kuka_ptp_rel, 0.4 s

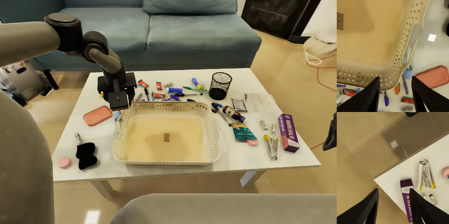R joints -34 126 -41 -135 -30 -46 -38, 284 -363 157, 0 1 -100, 50 87 0, 39. L joints -63 64 -58 -105 -19 -44 -78, 446 202 157, 0 1 -100, -26 97 1, 39. Torso joints 200. Base. Camera 65 61 521, 69 -1 -72, 0 -100 1

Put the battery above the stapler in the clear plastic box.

R: GRIP(39.7)
L: GRIP(40.1)
SET_base({forward 19.5, left -1.1, turn_left 0.00})
